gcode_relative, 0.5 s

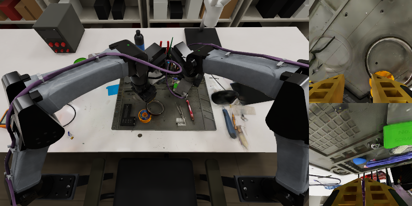R 451 -168 46, 45 -24 -86, 51 86 2, 0. L 343 43 70, 11 -8 -99, -72 -70 -2, 30. Camera 61 -3 542, 46 2 -89, 1 -100 -1

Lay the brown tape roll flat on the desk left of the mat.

T1 G91 G1 X1.3 Y0.8 Z0.7 A0.5 B-0.4 C0.0 S0.0
T2 G91 G1 X0.0 Y0.6 Z-0.3 A0.1 B0.0 C0.1 S30.0
